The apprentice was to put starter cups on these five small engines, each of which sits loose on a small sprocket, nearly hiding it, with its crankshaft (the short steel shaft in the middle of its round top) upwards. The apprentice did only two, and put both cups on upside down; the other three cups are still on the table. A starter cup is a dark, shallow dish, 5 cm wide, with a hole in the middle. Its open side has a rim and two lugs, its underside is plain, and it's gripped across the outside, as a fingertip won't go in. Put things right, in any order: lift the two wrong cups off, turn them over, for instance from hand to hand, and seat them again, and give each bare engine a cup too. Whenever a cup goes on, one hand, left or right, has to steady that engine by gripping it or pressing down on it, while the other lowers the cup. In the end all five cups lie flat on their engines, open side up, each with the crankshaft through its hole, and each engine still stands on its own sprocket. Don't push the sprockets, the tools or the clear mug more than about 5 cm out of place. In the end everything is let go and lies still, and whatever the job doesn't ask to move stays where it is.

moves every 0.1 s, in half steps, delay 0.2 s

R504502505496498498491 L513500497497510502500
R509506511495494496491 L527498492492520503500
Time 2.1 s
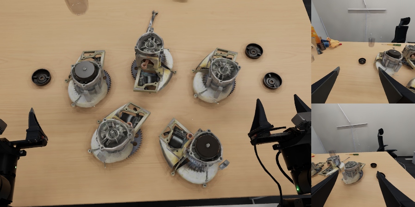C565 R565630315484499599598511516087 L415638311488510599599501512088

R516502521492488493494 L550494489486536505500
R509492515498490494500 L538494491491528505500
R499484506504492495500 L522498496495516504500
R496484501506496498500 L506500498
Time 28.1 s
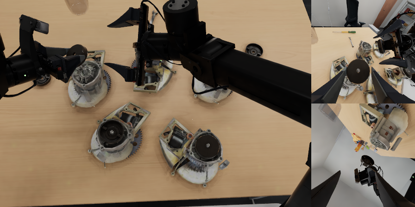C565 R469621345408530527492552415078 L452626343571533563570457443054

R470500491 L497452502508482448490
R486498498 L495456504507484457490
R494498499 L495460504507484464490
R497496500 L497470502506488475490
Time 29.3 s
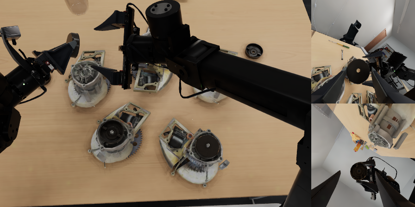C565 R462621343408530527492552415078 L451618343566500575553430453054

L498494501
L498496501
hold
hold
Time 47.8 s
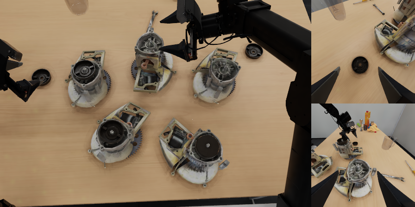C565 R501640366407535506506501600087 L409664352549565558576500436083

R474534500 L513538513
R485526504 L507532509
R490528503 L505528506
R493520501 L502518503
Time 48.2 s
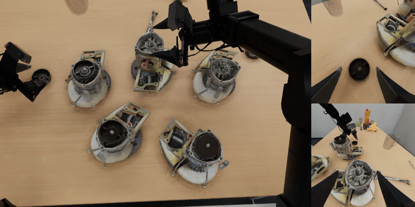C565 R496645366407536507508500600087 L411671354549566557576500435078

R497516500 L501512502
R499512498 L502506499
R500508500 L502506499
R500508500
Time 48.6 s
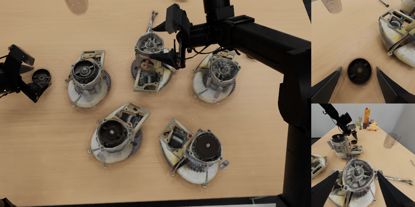C565 R495647366407536508508500600087 L412674355549566557576500435078

R500506500
R500506500
R500506500
R500506500
R500506500
R500506500
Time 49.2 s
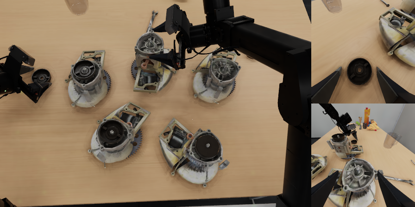C565 R495647366407536507508500600087 L412674355549566557576500435078

hold
hold
R500502500500500500466 L500500500502500499460
R500502500500500500466 L500498500502500499460
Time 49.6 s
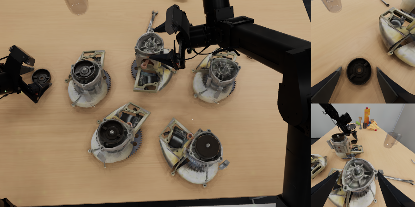C565 R495648365407536507508501600081 L412674355549566557576500435071

R501502502502502499478 L500498500499500498460
R502504499499500498483 L500498500499500498460
R502504499499500498483 L500498500500500500460
R502504499499500498483 L500498500500500500460
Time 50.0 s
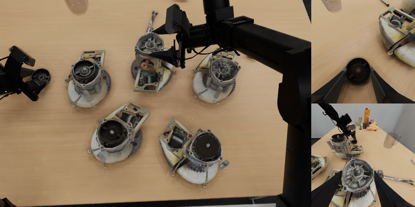C565 R495648366407535507508501600071 L412674355549566557576499435051

R500504497
R502504499
R502504499
R500504497
R500504497
R502504499
R502504499
R500504497
R502504499
R500502500 L500474500
R500500500 L500452500
L502412503
L505388504
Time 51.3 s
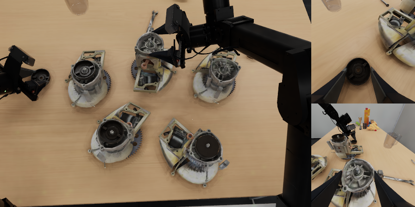C565 R495648366407535507508501600071 L412671354549566557577498436051

L523374500502504499490
L538376501499506498490
L574398501499510498490
L600418501499512498490
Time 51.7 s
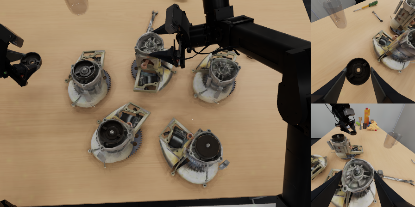C565 R495648366407536507508501600071 L417646356550565557575500434051

L618440502499514498490
L622450507499514498490
L624460510500514500490
L625466511500514500490
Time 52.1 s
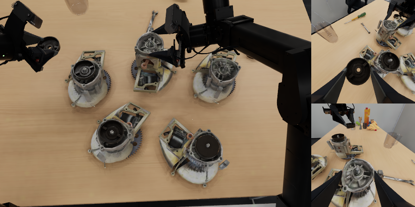C565 R495648366407536507508501600071 L436636356555566551568499427051

L627474513502514499490
L628484512500514500490
L629498516503514500490
L629508519503514500490
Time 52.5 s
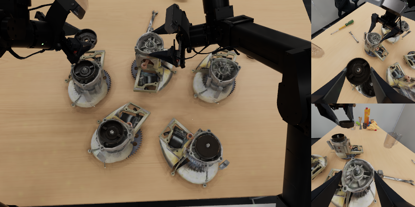C565 R495648366407536507508501600071 L464632357561567543559498419051

L617518530504512499490
L608520540504510499490
L584516543504506499490
L568512541
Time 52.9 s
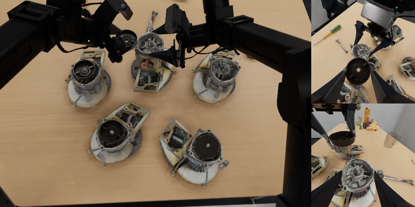C565 R495648366407536507508501600071 L487637361564568536551498414051

L543504532506502498490
L528500526
L514494517
L507492512
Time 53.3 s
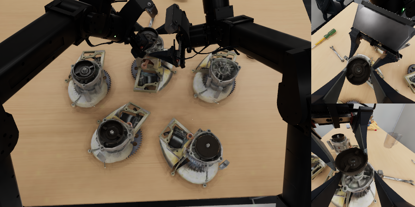C565 R495648366407536507508501600071 L494639365565568536550498413051

L506492508
L505492509
L505492509
L505492509
L503492508
L503492508
L503494508
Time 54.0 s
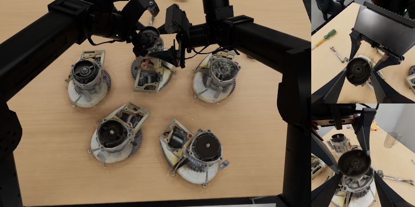C565 R495648366407536507508501600071 L494639366565567536550499413051

L502494506
L502494506
L502494506
L502494506
L501496504
L501496504
L501496504
L502496503
L501496504
L501496504
L501496504
L501496504
L502496503
L502496503
hold
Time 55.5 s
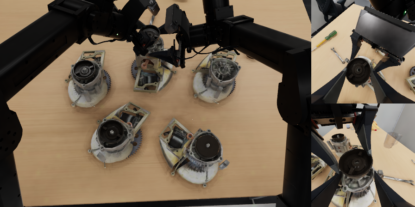C565 R495648366407536507508501600071 L495638367565567537550499413051

hold
L501510502
L500518500
L500524497
L500514500
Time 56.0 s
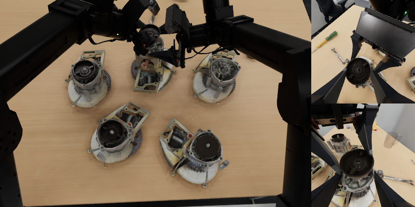C565 R495648366407536507508501600071 L495640367565566537550500413051

L501510502
L501512502
L500518500
L500520500
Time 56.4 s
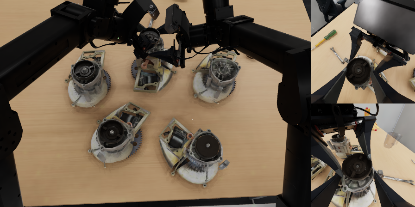C565 R495648366407536507508501600071 L495642367565566537550500413051

L500518500
L500512500
L500506500
hold
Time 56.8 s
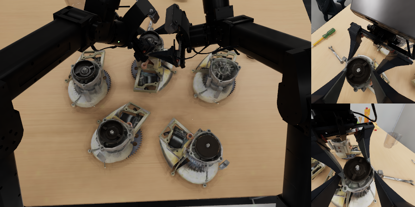C565 R495648366407536507508501600071 L495645366565566537550500413051

hold
hold
hold
hold
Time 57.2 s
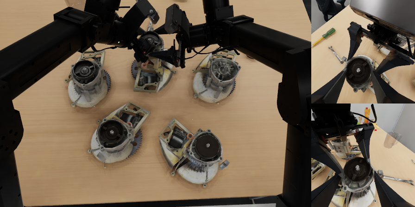C565 R495648366407536507508501600071 L495645366565566537550500413051

hold
L500500500500500500514
L500500500500500500510
L500500500500500500508
hold
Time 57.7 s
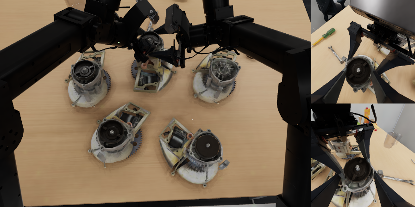C565 R495648366407536507508501600071 L495645367565566538550500413060

hold
hold
R500500500501500502518 L484484489498500501527
R500500500501500502518 L470468481498500501527
R514478499501500502514 L496448450502498493516
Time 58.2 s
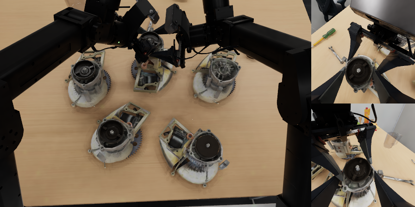C565 R495648366407536508509501600080 L493644366565566538551500414077

R529458495 L529438429509496485500
R568440496501502502500 L583456428512494480500
R600424501504506502500 L613474440516490478500
R625436504504510502500 L625492446516486475500
